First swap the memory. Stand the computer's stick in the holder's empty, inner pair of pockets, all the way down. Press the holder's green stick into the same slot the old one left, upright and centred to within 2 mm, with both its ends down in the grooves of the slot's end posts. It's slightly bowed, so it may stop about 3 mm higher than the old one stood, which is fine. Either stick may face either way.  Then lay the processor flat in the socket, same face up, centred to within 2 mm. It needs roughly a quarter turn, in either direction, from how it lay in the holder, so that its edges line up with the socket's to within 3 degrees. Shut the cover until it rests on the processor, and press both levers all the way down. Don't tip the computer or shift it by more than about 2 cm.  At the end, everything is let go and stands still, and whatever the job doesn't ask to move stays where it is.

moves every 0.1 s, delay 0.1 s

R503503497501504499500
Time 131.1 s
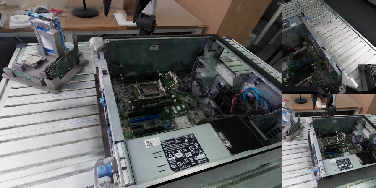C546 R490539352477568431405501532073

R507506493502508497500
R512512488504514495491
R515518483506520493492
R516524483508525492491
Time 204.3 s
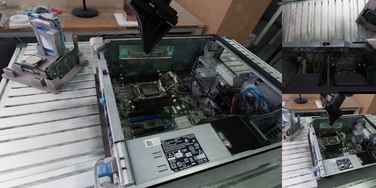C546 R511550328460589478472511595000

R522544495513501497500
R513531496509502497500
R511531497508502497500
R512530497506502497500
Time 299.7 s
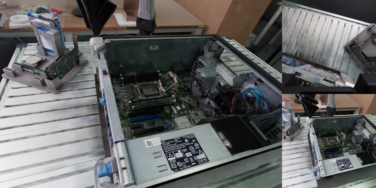C546 R472543341462588472444502583038

R469507505502490502507
R468508505502489502507
R463508505502488502505
R470509503502490502500
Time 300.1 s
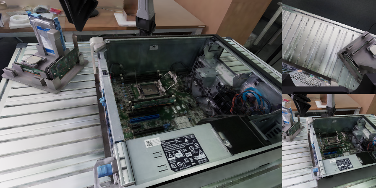C546 R461543345461587471440500580045

R468509502502490502500
R466510500502490502500
R460511500502489502500
R466512498502491501500
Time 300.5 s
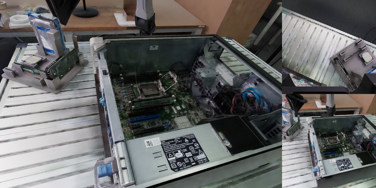C546 R451542348460586469437498577045

R464514500502490501507
R463514499502489501507
R458513500502489502505
R466512498502490502500
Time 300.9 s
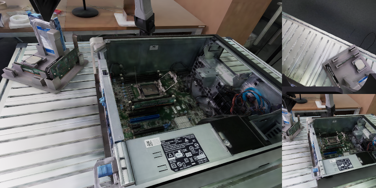C546 R439542351459585468433496574052

R464514500502490502500
R463514500503489501500
R457514501502489501500
R467516501503491500500
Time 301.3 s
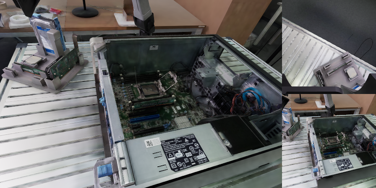C546 R427541353457583465430493571052

R470523508505489498506
R471527510506486497506
R465530512507484497505
R475529509506487496500
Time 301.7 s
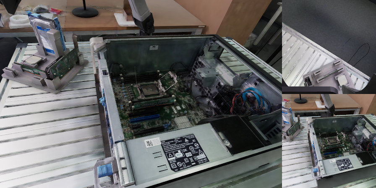C546 R416543357457583464425490565058

R479536514508485494500
R485541517509482492500
R486542516509480492500
R489549518509479490500
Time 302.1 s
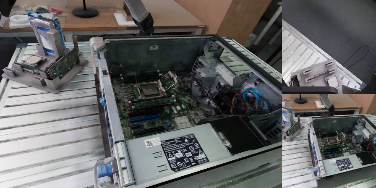C546 R408549363463586465418488556058

R491553522510478489500
R494548519509480490500
R497550516508482490500
R500551514507483490500
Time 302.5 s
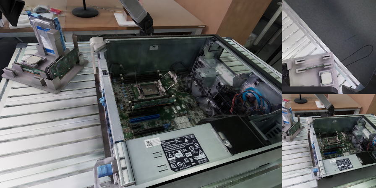C546 R405559371474591467410490543058

R501550511506485491500
R504554509505489490500
R504553507504493490500
R502548504503495492500
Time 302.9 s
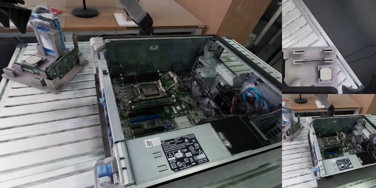C546 R406568375484594470406494534058

R500540501502496494500
R498533499501496496500
R499533499500497496500
R500533500501497495500
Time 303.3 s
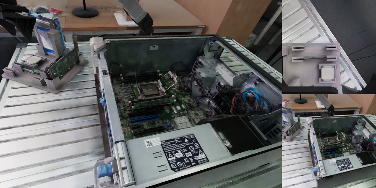C546 R406572375486595471405495532058

R501533501501497495500
R500530501501498495500
R501532502501498495500
R502532502501498495500
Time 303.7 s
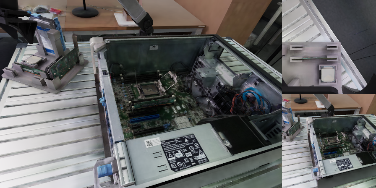C546 R407575376487595472405496532058

R502531502501498495500
R501525501500498495500
R500521499500497496500
R500521499500497497500
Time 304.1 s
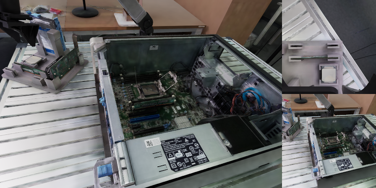C546 R407578376488595472405498532058

R500521499500497497500
R500521499500498497500
R501520500501498496500
R502516501501499496500
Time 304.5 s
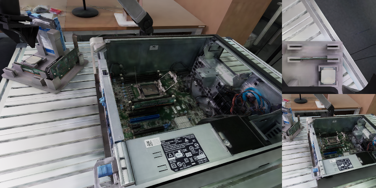C546 R407581376490595472405499531058

R501508501
hold
R500495500
R500495500
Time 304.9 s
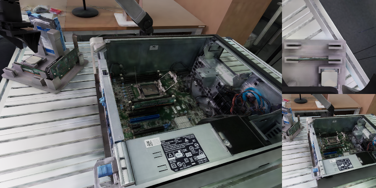C546 R407584376493596473405501530058

R501495500
R500495500
R500495500
R500495500
R500496499
R499496499
R499496499
